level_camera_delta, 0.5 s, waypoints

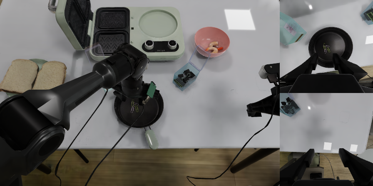R 346 539 236, 6 97 22, 99 -8 9, 70. L -22 613 304, -1 100 3, 97 2 -23, 39. Camera 680, 0 88 47, 100 0 0

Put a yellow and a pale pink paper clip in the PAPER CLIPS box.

R501500500500500500499 L502506492496500500501
